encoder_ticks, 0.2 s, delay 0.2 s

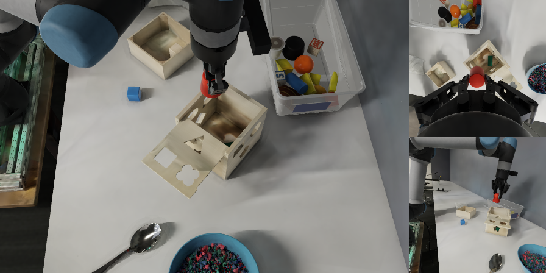R joints -212 -75 74 -85 -85 -40, 577 -179 244, -2 12 -99, 13 -98 -12, 39. Camera 542 -604 841, 2 45 -89, 100 -6 -1
-367,1197,2895,1080,1084,1595,39

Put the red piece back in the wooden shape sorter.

-379,1308,3040,891,1157,1573,0
